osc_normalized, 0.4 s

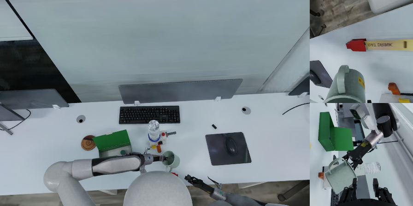R 197 -167 183, 50 85 15, 0 -17 99, 33. L 327 -38 128, 23 -56 -80, 32 82 -48, 8. Camera 55 -5 1252, 50 0 -87, -4 -100 -2

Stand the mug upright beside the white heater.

[0.000, 0.000, 0.000, 0.000, 0.000, 0.000, 0.02, 0.065, -0.053, -0.025, 0.414, -0.070, -0.131, 1.00]
